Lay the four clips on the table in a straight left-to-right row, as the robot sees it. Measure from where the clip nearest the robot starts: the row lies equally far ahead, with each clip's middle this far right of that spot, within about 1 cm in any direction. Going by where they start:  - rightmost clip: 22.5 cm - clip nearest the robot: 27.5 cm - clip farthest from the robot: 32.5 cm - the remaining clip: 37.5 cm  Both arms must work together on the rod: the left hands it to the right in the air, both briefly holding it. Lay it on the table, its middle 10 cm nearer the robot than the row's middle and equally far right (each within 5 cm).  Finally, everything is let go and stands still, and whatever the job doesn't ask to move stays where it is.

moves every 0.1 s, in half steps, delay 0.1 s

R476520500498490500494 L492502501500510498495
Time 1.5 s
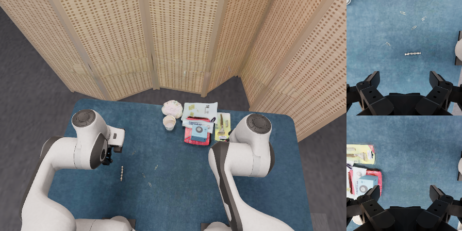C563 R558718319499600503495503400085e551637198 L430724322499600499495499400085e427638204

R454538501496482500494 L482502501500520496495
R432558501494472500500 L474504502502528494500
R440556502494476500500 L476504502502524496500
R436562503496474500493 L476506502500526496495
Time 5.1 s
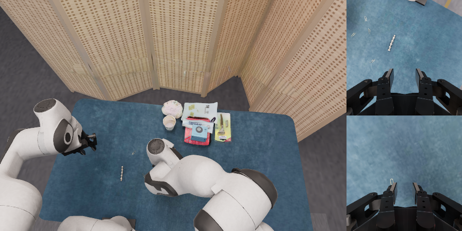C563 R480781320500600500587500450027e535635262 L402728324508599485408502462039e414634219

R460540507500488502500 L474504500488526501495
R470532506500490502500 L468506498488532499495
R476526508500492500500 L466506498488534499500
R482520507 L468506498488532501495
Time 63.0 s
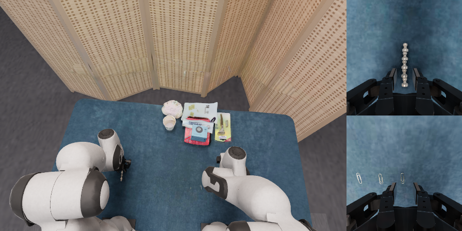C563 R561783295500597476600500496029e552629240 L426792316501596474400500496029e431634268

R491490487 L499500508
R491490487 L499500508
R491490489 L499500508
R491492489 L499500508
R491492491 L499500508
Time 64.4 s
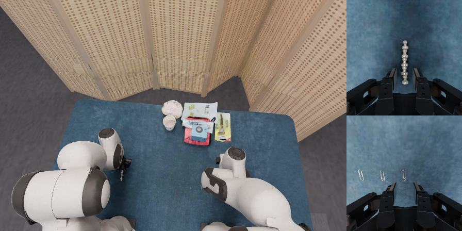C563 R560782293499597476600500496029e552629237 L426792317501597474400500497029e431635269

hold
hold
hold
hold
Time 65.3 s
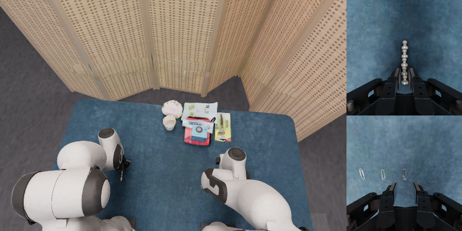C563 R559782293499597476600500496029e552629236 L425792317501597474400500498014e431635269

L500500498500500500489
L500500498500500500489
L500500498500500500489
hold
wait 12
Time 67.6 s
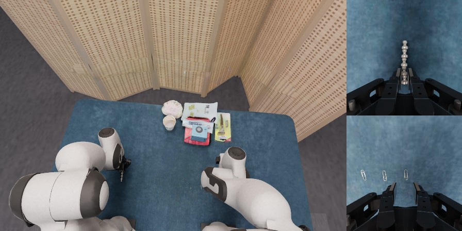C563 R558781294498597475600501494029e552629237 L426790316501596472400500496012e430634266

R459480515494528500500 L542426503504460500490
R453478517492532499500 L550440498504452500490
R449476518492534499500 L558454494502450502490
R447474518492534499500 L566464491502448500490
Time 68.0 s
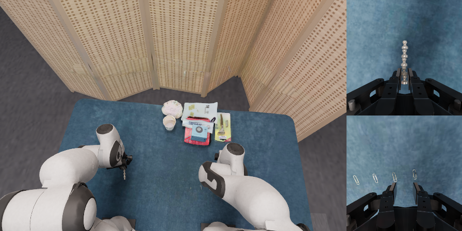C563 R553779296493596473598502481029e551629237 L431781317505596474402500479012e425631257

R447474518492534499500 L570472491502446500490
R449476518492534499500 L572474493502446500490
R449476518492534501500 L570474493502446500490
R449476518492534501500 L570474495502446500490
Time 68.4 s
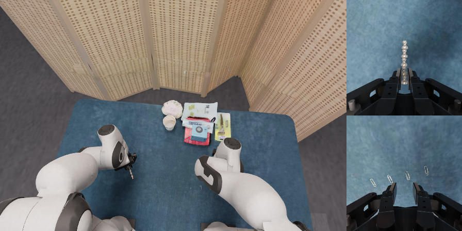C563 R546776299488595472594501466029e551629236 L439778316511596476411499455012e424630252

R449476518492534501500 L568474497502444500490
R449476518492534501500 L568476497504444500490
R449476518492534501500 L568476499504444500490
R449476518492534501500 L566478499506444500490
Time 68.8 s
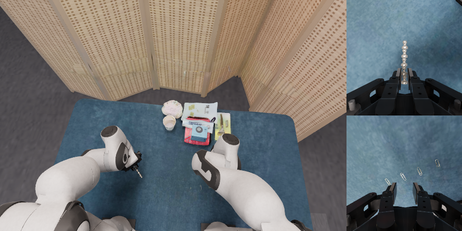C563 R539772302482594471588502452029e550629236 L448775315517596478425498434012e424630248

R449476516492534501500 L566478499506444502490
R449476516492534501505 L566478499506444502490
R449476516492534503505 L566476499506444502490
R449476518492534503500 L566476499506444500490
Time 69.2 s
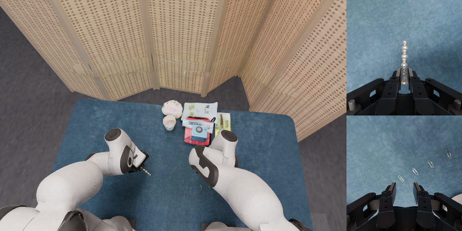C563 R532769305476593472579502439033e550629236 L456773315521596483444498417012e424630245

R449476518492534503500 L564476499506444500490
R449476516492534503500 L564476499504444500490
R447476516492534503500 L562476500504444500490
R447476516492534503500 L564476499506444500490
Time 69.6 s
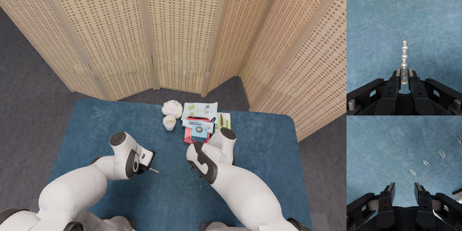C563 R526766308469592474569502427034e550629236 L465771315524596489467497406012e424630241

R449474516492534503500 L562476500506444500490
R449474516492534503500 L562476498506446500490
R449474516494534502500 L562476498504446500490
R449474514494534504500 L562476498504444500490
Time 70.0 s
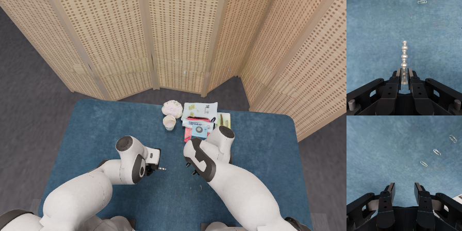C563 R518763312463590477556502417034e549629236 L473769315525597496491498400012e425630239

R449474514494534504500 L562476500506444498490
R449476516496534504500 L548480501506456498490
R449478516496536502500 L534484500506466498490
R447484518498536502500 L518486501504478498490
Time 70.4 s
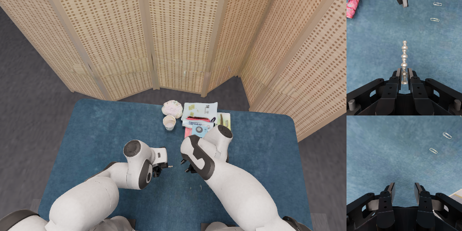C563 R511760314456588480543501410034e549629236 L481767314525597501514498401012e426630237

R447488518500536502500 L510488501504486498490
R447504514500530500500 L506490502506490498490
R452518507500526498500 L506490502506492498490
R458528505500520498500 L506490502506492498490
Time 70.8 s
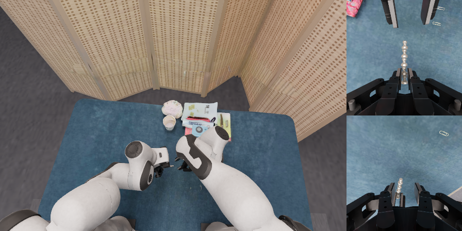C563 R503758317451586485530501404034e548629236 L482766314525597502519498402012e427630237

R472528502500516498500 L508490501506492498490e501502482
R482530499500512496500 L508488501506494498490e503502482
R488528499500508496500 L506488504506494500490
R490526499502506496500 L502488506506496500490
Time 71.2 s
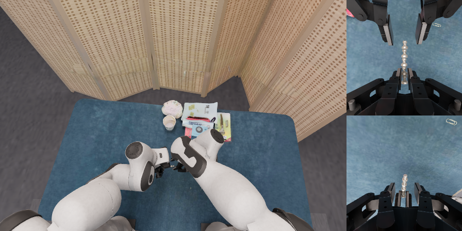C563 R498761317450586488524500403034e547629239 L483766313525597503520498402012e427630236

R490526499502506496500 L500488506506496498490
R494520500502504496500 L500488506504494498490
R494518500 L500490506504496498490
R494518500 L500490506504496498490
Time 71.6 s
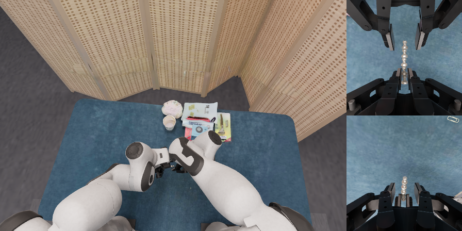C563 R496764316450586488523499403034e546629242 L483766314525597503520498402012e428630236

R492518503 L502490506504496498490
R492514503 L502490506504496498490
R494512504 L502490506506496498490
R496508504 L502490506506496498490
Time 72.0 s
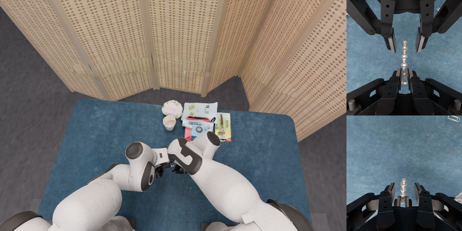C563 R496766316450586487522498403034e546629243 L483766314525597503520498402012e428630236

R498506506 L502490506506496500490
R498504504 L502490506506498500490
R500504504 L502490506506498500490
R500504504 L500490506506496500490
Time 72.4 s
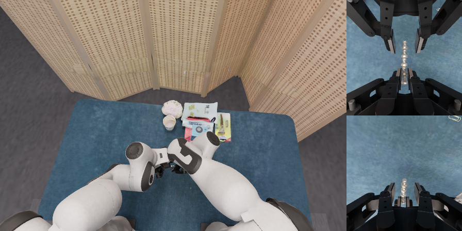C563 R495766316450586487522498403034e546629244 L483766314525597503520498402012e428630236

R500504504 L500490506506496500490
R500504504 L500490506506496500490
R500504504 L500490506506496500490
R500504502 L500490506506496500490
L500490504
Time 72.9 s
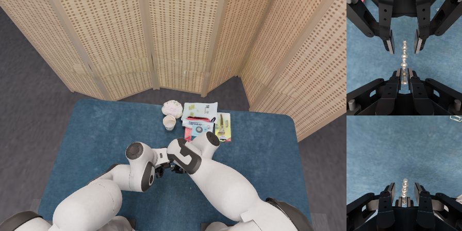C563 R495766317451586488522499402034e546629244 L483766314525597504520499402012e428630236

L498492502
L498496500
R504500498
R504500498
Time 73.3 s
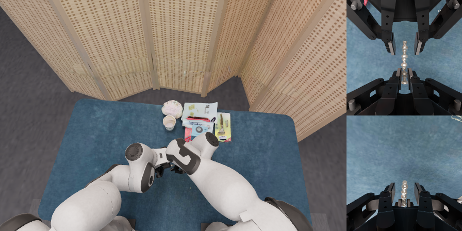C563 R495767317451587489522500402034e545629244 L483765314525597505521500402012e427630234

R504500498
R504500498
R504500498500500500466
R504500500500500500466
R502500500500500500469
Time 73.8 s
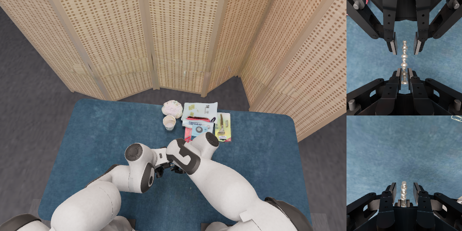C563 R495767317451587489522500402026e545629244 L483765314525597506522500402012e427630234

R502498500500500500479
R500498498500500500488
R500498498500500500488
R500498498500500500488
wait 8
L500500502498500498529
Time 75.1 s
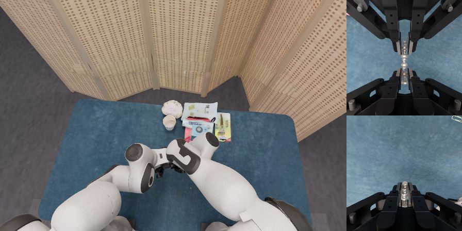C563 R495767317451587490522500402011e545629244 L483765314525597506522500402012e427630234

L500500502498500498529
L500500502498500498528
L502500500500502500519
L504500498500502500510
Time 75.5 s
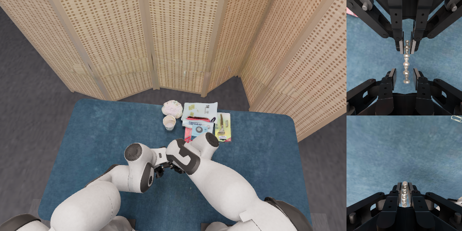C563 R495767317451587489522500402011e545629244 L482765315525597506523500403035e427630234

L506500498
L506500498
L506500498
L506500498
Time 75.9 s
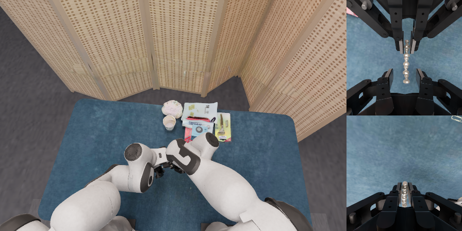C563 R495767317451587490522501402011e545629244 L482765315525597506523500403041e427630234

L506500498
L506500498
L506500498
L504500498
R520500503 L492486495
R541500507 L475470494
R566506497500488500490 L461454489
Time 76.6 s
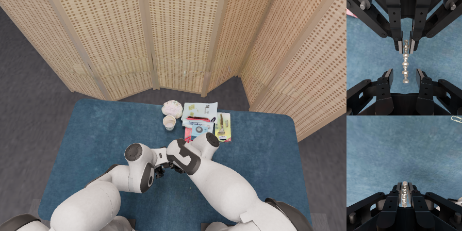C563 R496767317451587490521501402011e546629244 L483765315525597506522501402041e426630233

R585510486498476500490 L447444486
R583510478498472500490 L445446484
R576514465498464502490 L436440480
R567516451500456502490 L432436477
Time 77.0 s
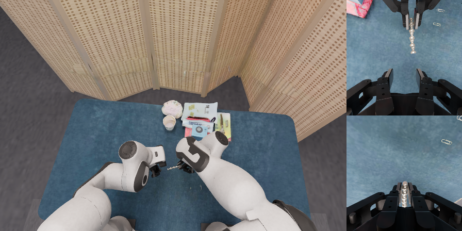C563 R507768316452587486529500404011e547629244 L478758314525597506520501402041e422632224

R560520440500448500490 L434442477
R558522436500446500490 L442446478
R558522436498444500490 L459466481
R558522436498444500490 L473482482e498522450
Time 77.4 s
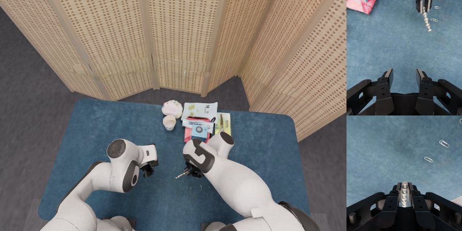C563 R516771308457587476550500413011e549629244 L470750313525597506521501402041e418636211

R560522438498446502490 L483496485e506514470
R560522438500446502490 L487502489
R562524437498446502490 L491504491
R562524437498444500490 L493504490
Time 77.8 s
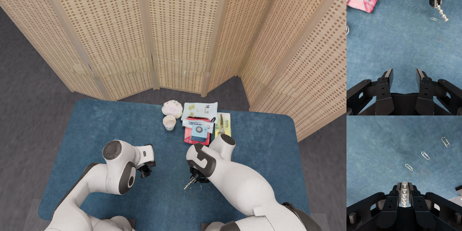C563 R524775299465587465571500429011e550629244 L468748312525597507522502402041e417638206

R562524437498444500490 L495502490
R560524438498444502490 L495502490
R560528436498446502490 L495502490
R562530435498446502490 L495502492
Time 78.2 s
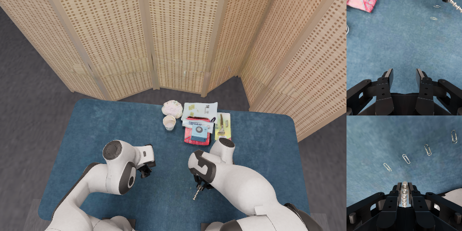C563 R532779290476587457587500451011e550629244 L468748312525597507522502402041e418638206

R547524455500460502490 L495502492
R535532463502470500490 L496502494
R526538472502476500490 L498500494e517504489
R522544472502478500490 L498500494e517504489
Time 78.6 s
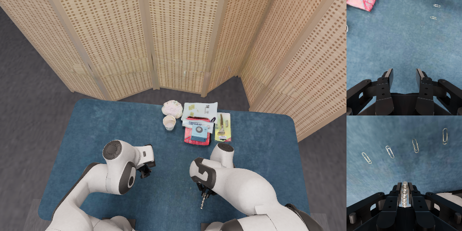C563 R538782282483586452595500467011e550629245 L468748312524597507522501402041e418638206

R518544475502480500490 L498500494
R517542479502484500490 L498500496
R513538483502486498490 L500498496
R509530489500488498490 L500498496
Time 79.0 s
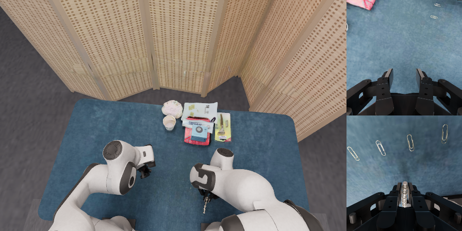C563 R540786277486586452596501473011e550630247 L468748312524597507523501403041e419638205

R506528494500490498490 L502498494
R502528496500490498490 L502500494
R502530498502492500490 L500500496
R500530496502492500490 L500500496
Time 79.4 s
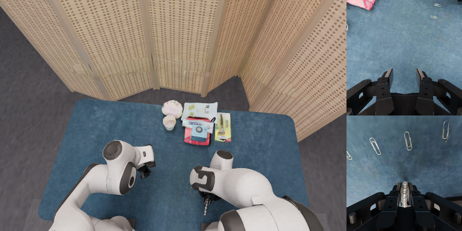C563 R541788275487586451597501475011e550630249 L468748311524597507523501403041e419638205

R500528496502492500490 L500500496
R498524498500494500490 L500500496e518502493
R496520502 L500500496e518502493
R496516504
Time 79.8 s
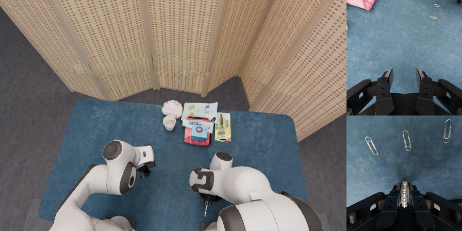C563 R541790274488586451597500476011e550630252 L468748311524597506523501403041e420639204

R496514506
R496514506
R496514506
R496514506
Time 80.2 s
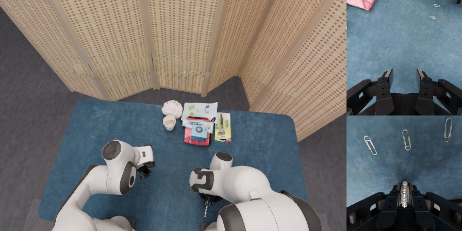C563 R541790274488586451597500476011e550631252 L468748311525597506522500402041e421639204

R496514506
R496514506
R496512506
R496508504
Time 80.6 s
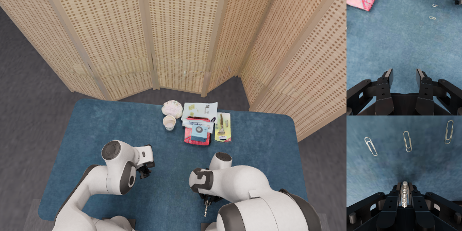C563 R541791274488587451597500477011e550631253 L468748311525597506522500402041e421639203

R496504506
R497502508
R499500508
R499500508
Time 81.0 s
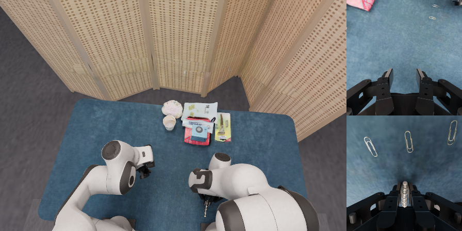C563 R541792274489586451598500478011e550631255 L468748311525597506522500402041e421639203

R498500506
R498500506
R498500506
R498498506
R498498506
R498498506
R498498506
R498500504
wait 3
R498500502500500500520
